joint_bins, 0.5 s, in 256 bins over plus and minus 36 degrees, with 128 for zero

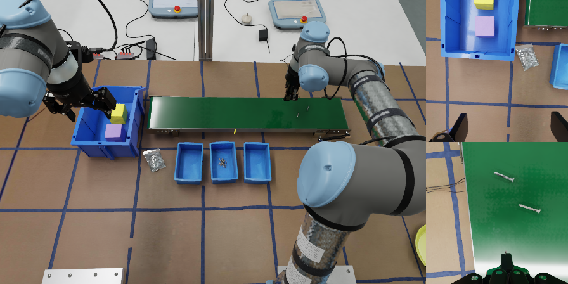R joints 83 -58 78 -111 -90 88, 709 -332 55, -1 0 -100, -100 7 1, 1. L joints -87 -85 -89 -96 91 0, 461 277 306, 1 -1 -100, 6 -100 1, 88. Camera 77 -17 915, 46 -3 -89, -1 -100 2

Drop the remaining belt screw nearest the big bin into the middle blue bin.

129 127 129 128 128 128 0 128 128 128 128 128 128 255
